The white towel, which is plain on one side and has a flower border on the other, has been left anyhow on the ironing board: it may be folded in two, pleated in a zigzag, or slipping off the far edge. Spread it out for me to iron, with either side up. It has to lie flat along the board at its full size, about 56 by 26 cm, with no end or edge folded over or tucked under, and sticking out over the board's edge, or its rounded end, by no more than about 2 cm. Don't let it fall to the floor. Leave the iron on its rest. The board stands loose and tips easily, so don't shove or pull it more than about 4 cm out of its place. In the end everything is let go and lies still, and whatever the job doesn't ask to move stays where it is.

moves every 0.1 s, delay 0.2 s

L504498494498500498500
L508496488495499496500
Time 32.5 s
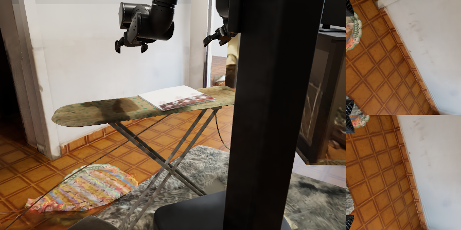C522 R553559667459559570587501550105e614518548 L444562621479560577597502525105e484519495

L515491480492499494500
L521488475490499492500e495498503
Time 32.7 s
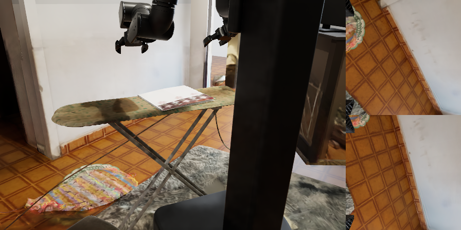C522 R553559667459559570587501550105e614518548 L445562618480564574597500526105e485519495

L525485474489498491500e498498509
L524486473488498492500
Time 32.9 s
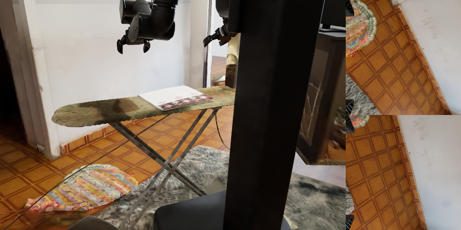C522 R553559667459559570587501550105e614518548 L451560613484571569596495527105e485519496

L529486477489499491500
L531487477489499491500
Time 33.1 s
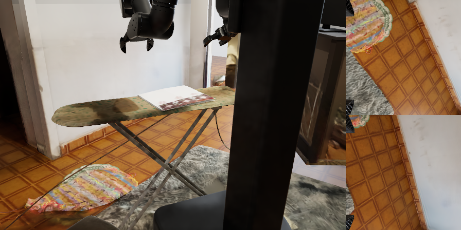C522 R553559667459559570587501550105e614518548 L456558606488579561596493529105e484519498

L531490468486498490500e465489501
L540487461483497488500e475491504
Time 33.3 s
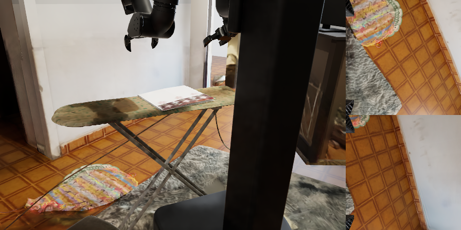C522 R553559667459559570587501550105e614518548 L461557605491581558595490529105e483518500

L548484457481497486500e471490499
L554483453479497484500e446480487
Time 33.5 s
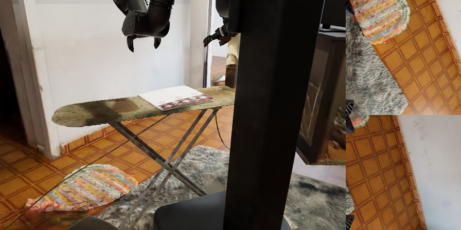C522 R553559667459559570587501550105e614518548 L466557602493584554595488530105e479517500

L562486449475497483500e432470484
L567494443471497483500e428463489
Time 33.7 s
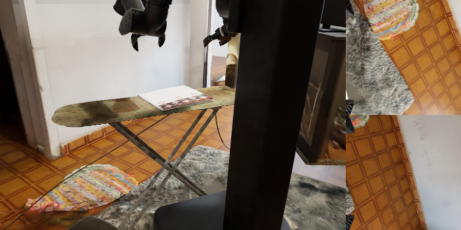C522 R553559667459559570587501550105e614518548 L473553600498586551593483531105e474515499

L571503442469498485500e438462498
L567507448473500489500e456467508
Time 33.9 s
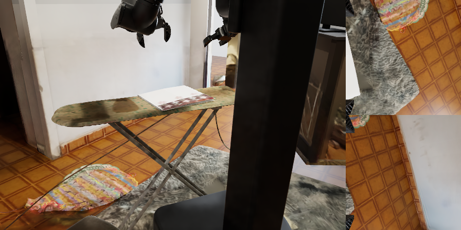C522 R553559667459559570587501550105e614518548 L484549596507590543591476535105e464510498

L556505467482501493500
L547500483489501494500
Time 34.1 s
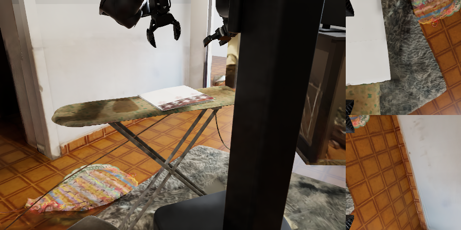C522 R553559667459559570587501550105e614518548 L498551585516596523588475542105e456505499

L533498491494500495500
L522499494496500497500
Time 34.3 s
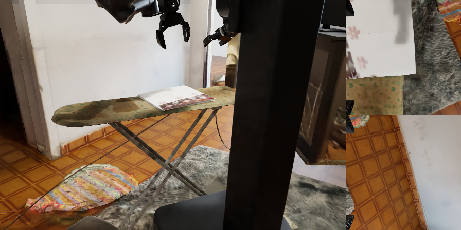C522 R553559667459559570587501550105e614518548 L508551581520597515586475544105e453502501

L510500497e494493507
L504499499e494493504
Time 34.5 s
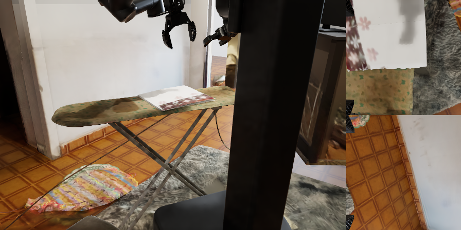C522 R553559667459559570587501550105e614518548 L512550580523597512585474545105e453501503

hold
hold
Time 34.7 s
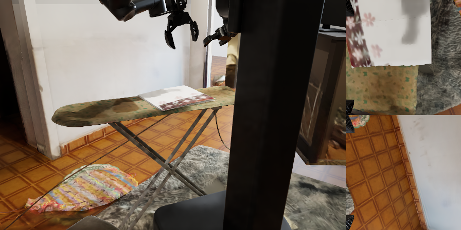C522 R553559667459559570587501550105e614518548 L513550580523597512585474545105e452500504

hold
hold
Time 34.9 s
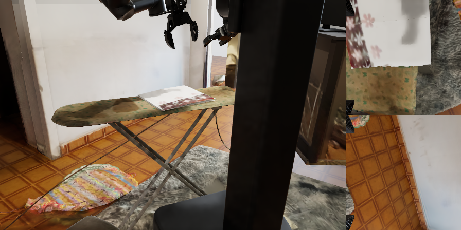C522 R553559667459559570587501550105e614518548 L513550580523597512586474545105e452500504

L504506502499500503460
L507512503498500505460
L517524506495499509460e507492532
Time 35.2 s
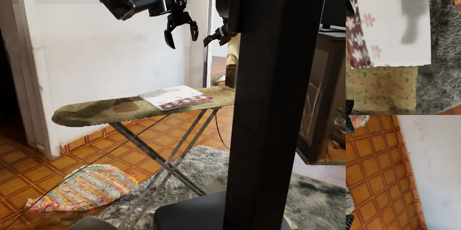C522 R553559667459559570587501550105e614518548 L513551580521597511586476545101e453500505

L520534509492498514464e511485547
L523543510493499514480
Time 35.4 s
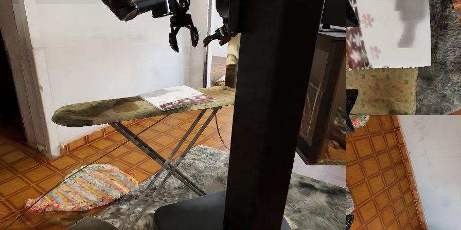C522 R553559667459559570587501550105e614518548 L516556581516598508586482548069e455499511

L522549510494499512489
L521553506496500507500
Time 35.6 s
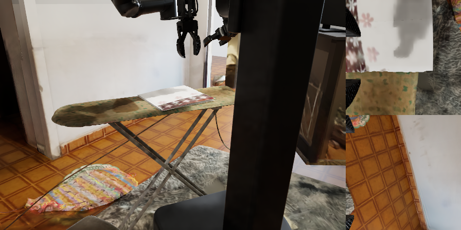C522 R553559667459559570587501550105e614518548 L521564584505600504587493549052e459499519

L519553507e525502520
L512549504e519499516
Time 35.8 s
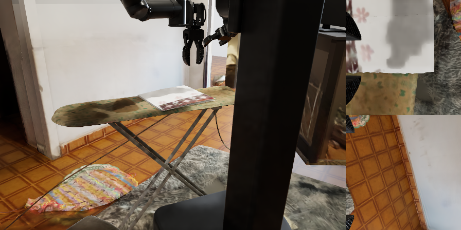C522 R553559667459559570587501550105e614518548 L526574586500600501587499549049e466500525

L507542504
L504530502
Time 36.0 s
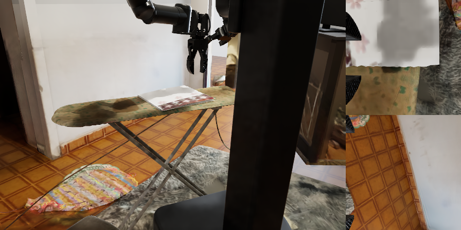C522 R553559667459559570587501550105e614518548 L529585587500600501587499549049e471501528

L503520500
L501510500
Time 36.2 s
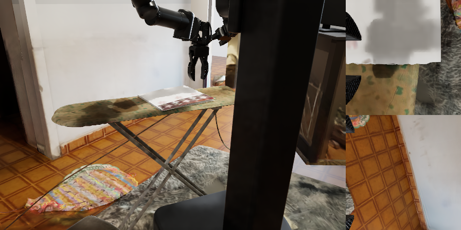C522 R553559667459559570587501550105e614518548 L530591588500600501587500549049e474501529

L501503499
hold
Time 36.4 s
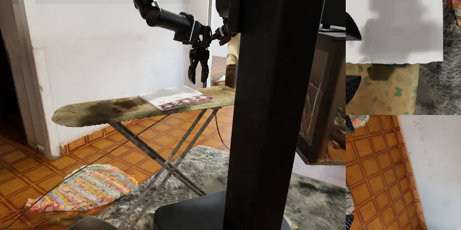C522 R553559667459559570587501550105e614518548 L531593588499600500587500549049e475501530

hold
L501508499
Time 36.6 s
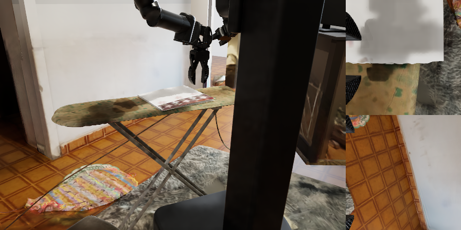C522 R553559667459559570587501550105e614518548 L531593588499600500587500549049e476501530

L501516499499499500500
L501519498
L500518499
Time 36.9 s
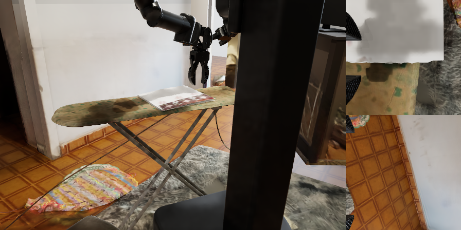C522 R553559667459559570587501550105e614518548 L531596588500600500587500550049e477502530

L500514499
L500511498
